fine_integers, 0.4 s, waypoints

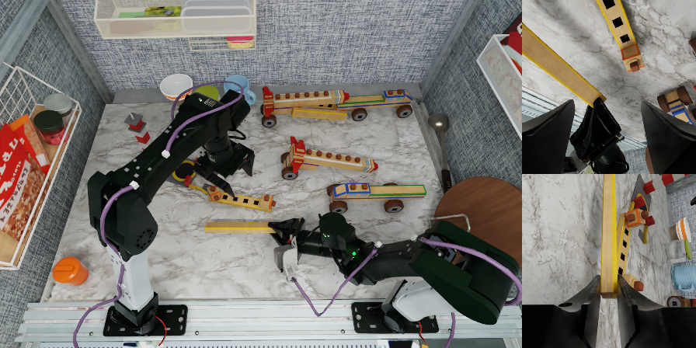R 206 -11 80, 26 93 -26, 62 5 79, 16. L 301 74 166, 4 -5 -100, 80 -60 6, 69. Camera -117 3 859, 54 1 -84, -1 -100 -2
20572,-1061,7966,-10058,-21066,-17679,1642,30088,7380,16628,27563,13709,253,6897

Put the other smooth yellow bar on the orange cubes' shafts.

24313,-102,13631,-8163,-23216,-22377,0,29160,9470,18637,25000,18148,-1136,6994
